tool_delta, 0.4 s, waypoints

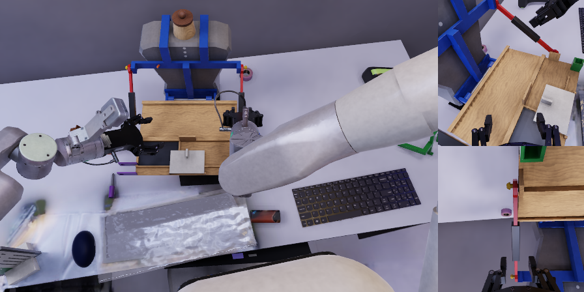R 54 633 354, 3 68 73, -100 2 3, 33. L -164 671 318, 71 54 45, 47 11 -87, 67. Camera 848, 0 92 39, 100 0 0

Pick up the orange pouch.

R500500500500500500501 L451478445548513473501
